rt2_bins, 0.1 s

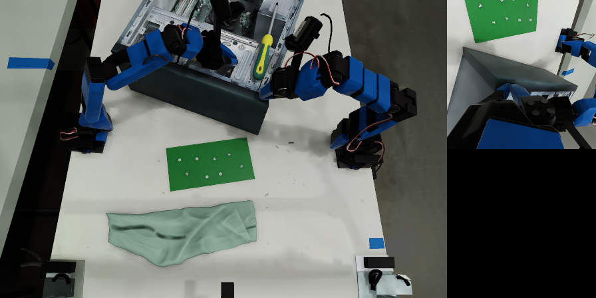R 35 -66 183, 8 64 -76, -15 76 63, 0. L 142 -9 163, 31 -70 -64, -94 -34 -8, 4. Camera -266 5 678, 34 -2 -94, 5 -100 4

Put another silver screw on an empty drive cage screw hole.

0 128 128 128 128 128 128 255 128 128 127 128 128 128 255
